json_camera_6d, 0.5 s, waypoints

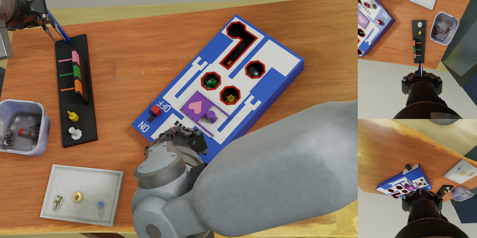R -7 19 846, -2 -27 96, -94 33 7, 5. L -247 -177 914, 11 -4 99, -97 22 12, 16. Camera 850, -19 -37 -91
{"right": {"position": [-0.007, 0.019, 0.846], "rotation": [0.338, 0.904, 0.262, -0.941, 0.332, 0.069], "gripper": 0.005}, "left": {"position": [-0.247, -0.177, 0.914], "rotation": [0.224, 0.974, 0.015, -0.968, 0.221, 0.118], "gripper": 0.016}}

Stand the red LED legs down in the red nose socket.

{"right": {"position": [-0.007, 0.025, 0.856], "rotation": [0.339, 0.903, 0.262, -0.940, 0.334, 0.067], "gripper": 0.001}, "left": {"position": [-0.247, -0.177, 0.914], "rotation": [0.224, 0.975, 0.015, -0.968, 0.220, 0.118], "gripper": 0.016}}
